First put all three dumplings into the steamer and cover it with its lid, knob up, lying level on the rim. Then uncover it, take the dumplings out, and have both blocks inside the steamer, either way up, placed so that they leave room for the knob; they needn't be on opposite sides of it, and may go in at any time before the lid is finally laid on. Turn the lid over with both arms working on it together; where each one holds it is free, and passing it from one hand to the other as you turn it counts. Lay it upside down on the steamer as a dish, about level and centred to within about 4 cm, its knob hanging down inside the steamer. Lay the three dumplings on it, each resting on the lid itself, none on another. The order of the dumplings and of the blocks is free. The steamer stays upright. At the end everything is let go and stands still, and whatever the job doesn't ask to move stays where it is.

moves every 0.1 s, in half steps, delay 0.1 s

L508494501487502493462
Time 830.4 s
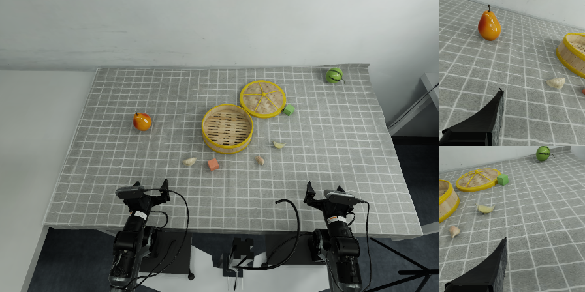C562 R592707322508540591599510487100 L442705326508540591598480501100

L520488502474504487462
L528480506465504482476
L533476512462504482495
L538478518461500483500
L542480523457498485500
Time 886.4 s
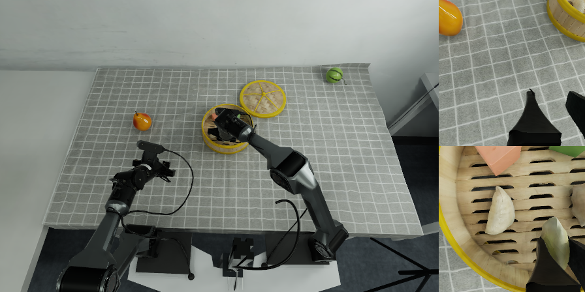C562 R509722378504597525599499486024 L450703343517579559596500472038

R499526506498502504519
R498522504498502504519
R497518503500502503516
R498516501
R498518501
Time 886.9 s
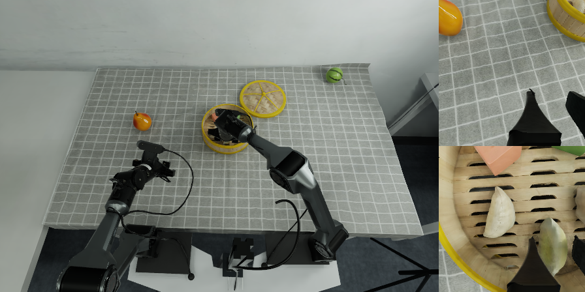C562 R509723378504597525599499486042 L450703343517579559596500472038

R498514501
R498510501
R500504500
hold
hold
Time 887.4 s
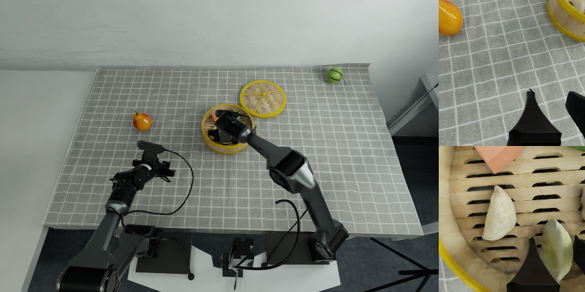C562 R509726378504597524599500485042 L450703343517579559596500472038

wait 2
R501460494501500502500
R501422489503500503500
R518394509510496502500
R535378531517490502500
R550412552519486498500
R559448568516486495500
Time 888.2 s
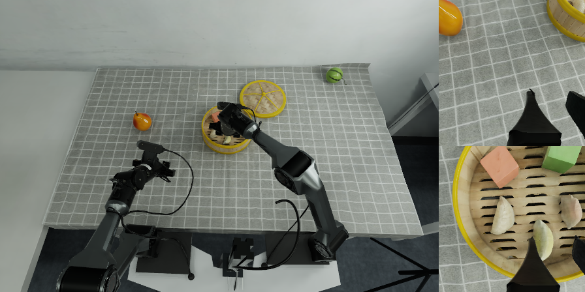C562 R511712381500596529599504487042 L450703343517579559596500472038

R562474574515486493500
R539482556512488496500
R535486556515486496500
R539490564517486496500
R544490575520484497500
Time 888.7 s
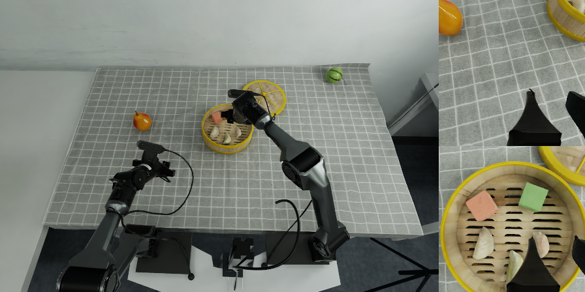C562 R521708392499593536600503494042 L450703343517579559596500472038

R538494557516488497500
R541496557515488496500
R542496561515486496500
R546496571517484496500
R535494554513488497500
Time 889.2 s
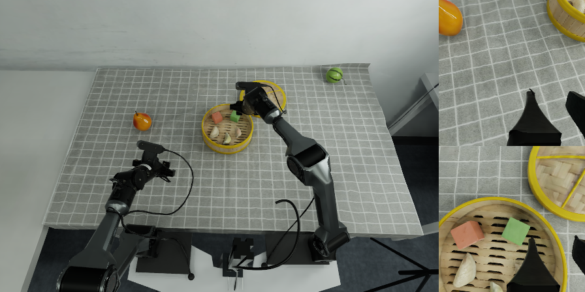C562 R530708405497590544600503501042 L450703343517579559596500472038

R534490558514488499500
R534486562517488499500
R538486572520484499500
R531488555516488500500
R532492556516488500500
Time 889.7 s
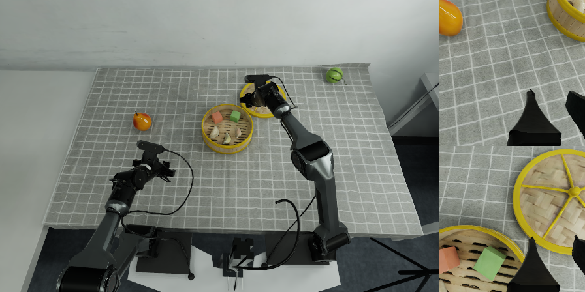C562 R539708417494585552600502508042 L450703343517579559596500472038

R533494561516488500500
R534494568518486501500
R531494555516488500500
R524500545514490499500
R516504539513490500500
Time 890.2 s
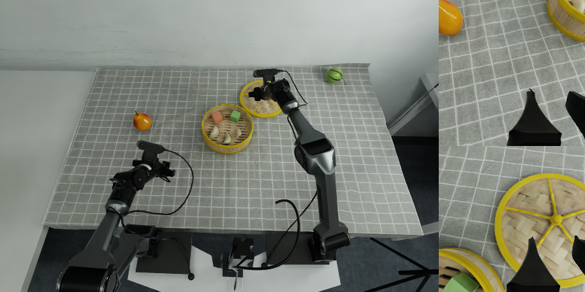C562 R547710427490581558599502514042 L450703343517579559596500472038

R510504535513490500500
R512502531510492500500
R510498528510494500500
R506496523510494500500
R506494521510494500500
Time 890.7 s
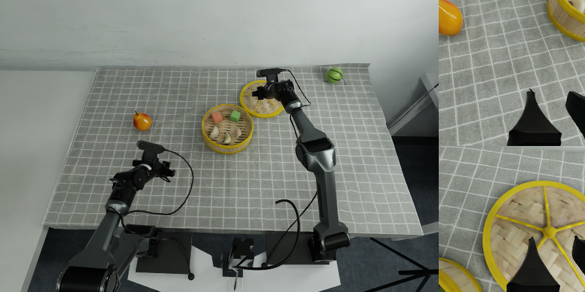C562 R550713433488579561598501518042 L450703343517579559596500472038

R505494519510494500500
R505496519507494499500
R505498519507496499500
R503496513504496499500
R499490508
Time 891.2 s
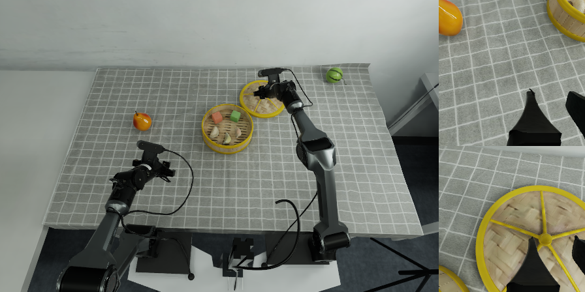C562 R552715435486577563598501520042 L450703343517579559596500472038

R498486507504498499500
R497486505
R497488505
R497488505
R497490503
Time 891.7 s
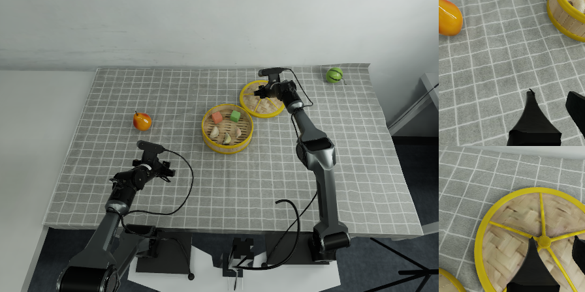C562 R552714436486576563598501521042 L450703343517579559596500472038

R497496500
hold
hold
R498518504500498500495
R499534511500500500495
R500544516500500500494
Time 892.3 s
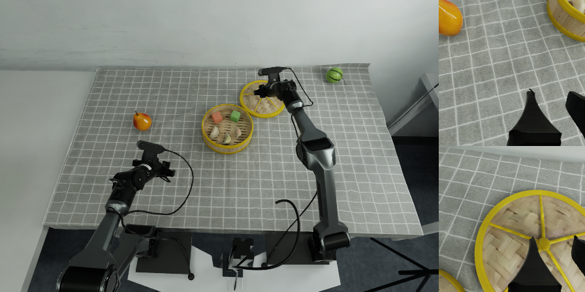C562 R552715437486576564598500521039 L450703343517579559596500472038

R499542518
R500528516
R501516514
R503504510506502501495
R502498509506502501495
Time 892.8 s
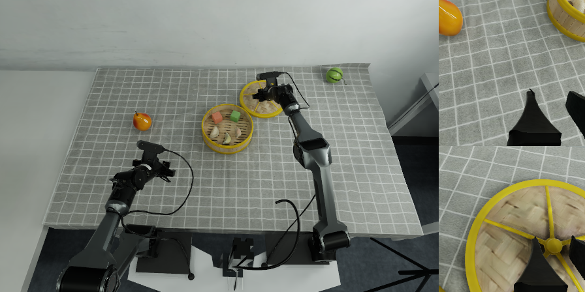C562 R551723438486577562598500522034 L450703343517579559596500472038

R503496507504502502494
R503498503503500500494
R503500503503500500494
R503500503501502502494
R503498503501502502494
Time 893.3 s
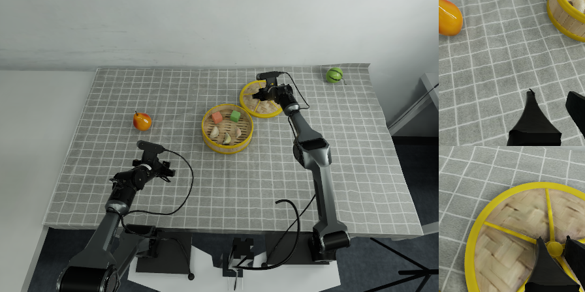C562 R551722439486576564598500522024 L450703343517579559596500472038

R504498502501502502494
R503498500501500502494
R503498500500500500494
R501496502500500500494
R502498499500500500495
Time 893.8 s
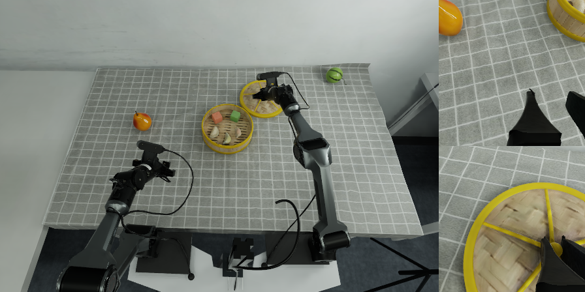C562 R551723439486575564598500521015 L450703343517579559596500472038

R500498500500500500495
R500498500500500500495
R502476499500500500507
R502454499
R500424497
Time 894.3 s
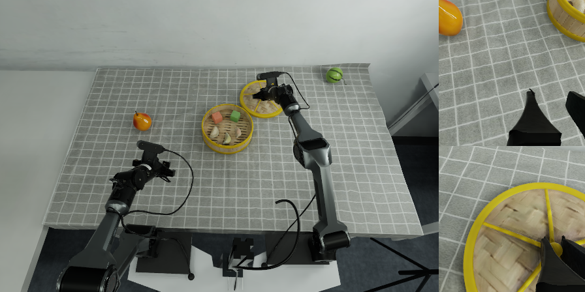C562 R552722439486576564598500521015 L450703343517579559596500472038

R499400498
R499424498
R497460497
R497494497
R499504498
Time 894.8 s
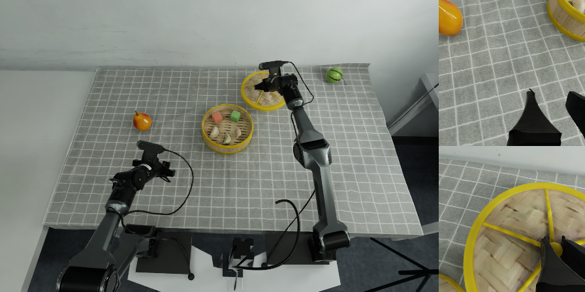C562 R552708439486575565598500521015 L450703343517579559596500472038

hold
hold
hold
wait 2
R488474492500496500490
R479450481500492500490
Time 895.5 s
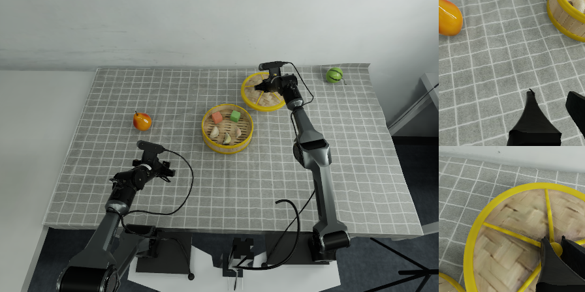C562 R552709439486576564598500521015 L450703343517579559596500472038

R462444462500486500490
R447448447500484500490
R439454446503484500490
R431468445506484501490
R428480442506484501490
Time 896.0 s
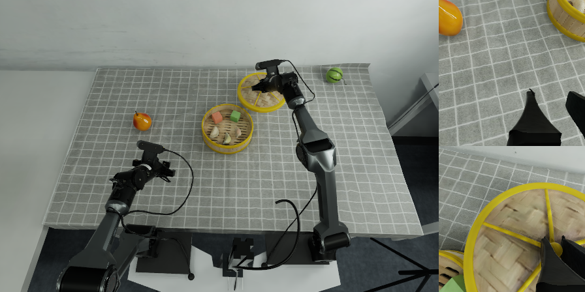C562 R546701431482577561596500528015 L450703343517579559596500472038

R434486443504484502490
R434488443504484502490
R432488441504484502490
R435488445504486502490
R432488441504486502490
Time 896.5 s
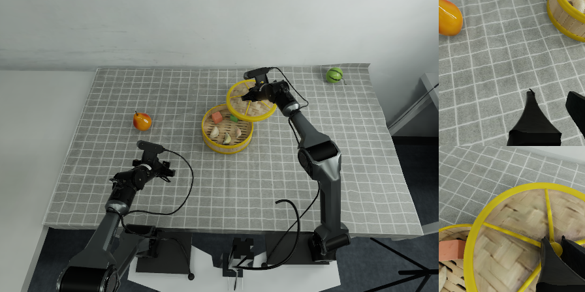C562 R535700420476577559593500537015 L450703343517579559596500472038

R431490440504486502490
R436490443504486502490
R435492442504486502490
R439492444504488502490
R445492447504488502490
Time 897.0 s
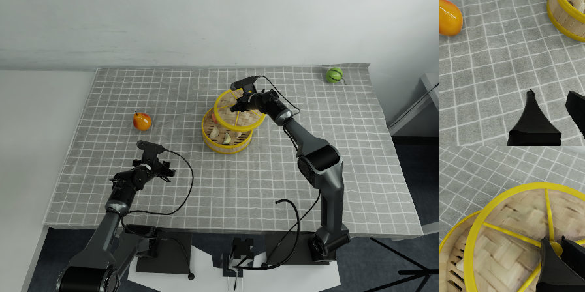C562 R520700406469577556588501547015 L450703343517579559596500472038

R459492461504492499490
R468498469504492499490
R473502476504494499490
R474504477503494500490
R479504481504494502490
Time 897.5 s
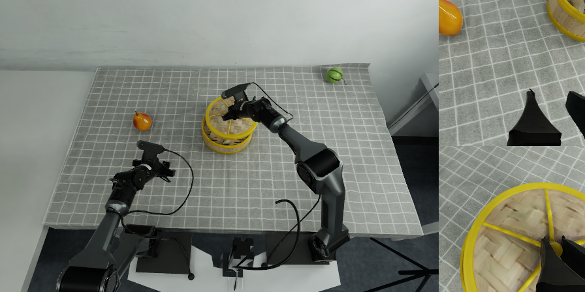C562 R513701399466577554585501552015 L450703343517579559596500472038

R481500482504494502490
R483498485504496502490
R482498487
R482498487504496502490
R483498485
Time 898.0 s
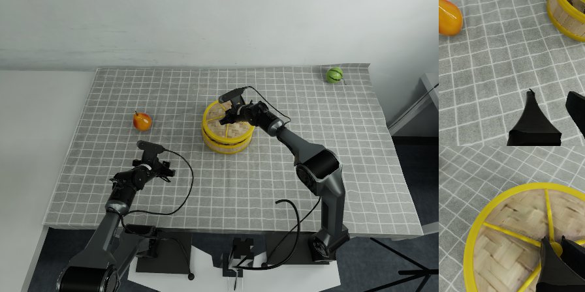C562 R510703396465577553584501554015 L450703343517579559596500472038

R488496489
R492494493
R495492497
R496492498
R497492500
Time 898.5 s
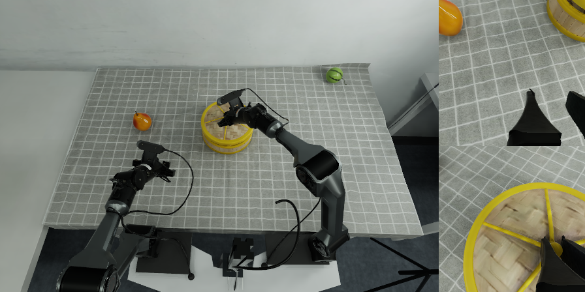C562 R508703394464577553584502555015 L450703343517579559596500472038

R497492500
R497494500
R499496498
hold
hold
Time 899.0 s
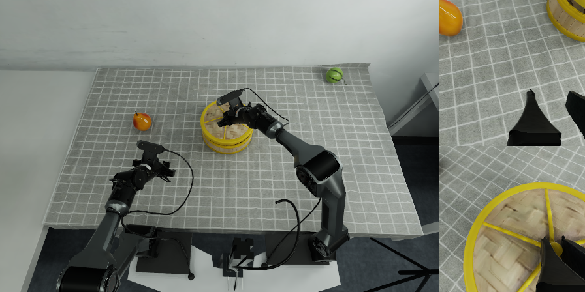C562 R508702394463576554583501555015 L450703343517579559596500472038

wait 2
R501508502499498498490
R502516506
R504522505
R501526504
R501528502
R501526502
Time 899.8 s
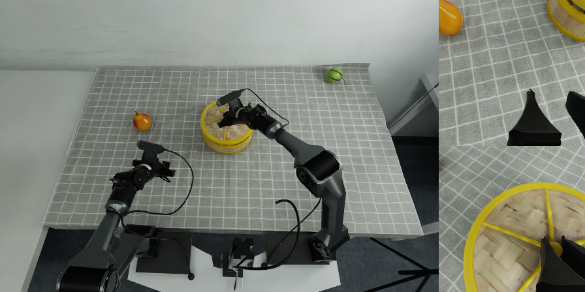C562 R508703394463575555583500556015 L450703343517579559596500472038

R501520502
R501518502
R501516502499500498520
R501514502497500497520
R501514502496502498515
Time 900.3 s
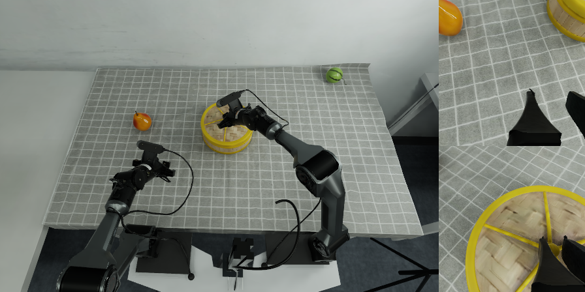C562 R508704394463575555583499556025 L450703343517579559596500472038

R503516500
R503514500
R502512499
R503508497
R503474497
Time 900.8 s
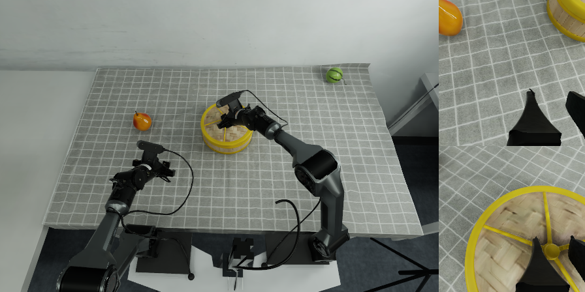C562 R507706395463576554583500556034 L450703343517579559596500472038

R503442497
R502448499
R503464497
R502482499
R502490499
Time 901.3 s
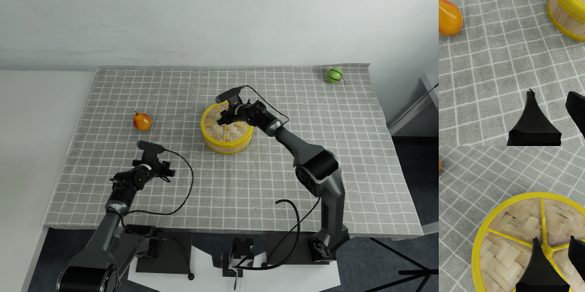C562 R508700395464577553583500556034 L450703343517579559596500472038

R502490499
R502490499
R502490499
R500492500
hold
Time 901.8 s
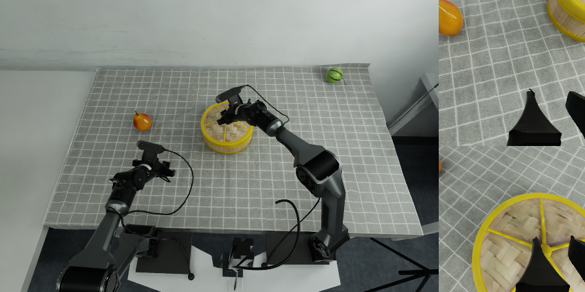C562 R508699394464576554583500556034 L450703343517579559596500472038

hold
hold
R500508500491500492500
R502514499482500484500
R502526496474500480500
R503540495468502477500
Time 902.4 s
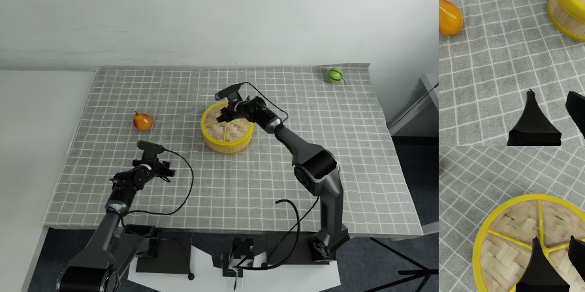C562 R508698395467580551583499556034 L450703343517579559596500472038

R502546493475502482500
R503548495486500488500
R502542496493500495500
R499534498
R497526500499500498495
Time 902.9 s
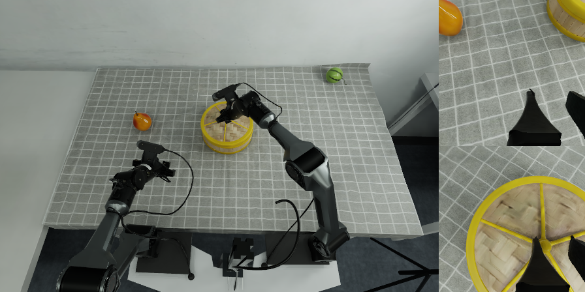C562 R509703395475588541583498555034 L450703343517579559596500472038

R496520501499500498495
R496518501499500498494
R496518501500498500494
R496516501500498500494
R496514501500498500494
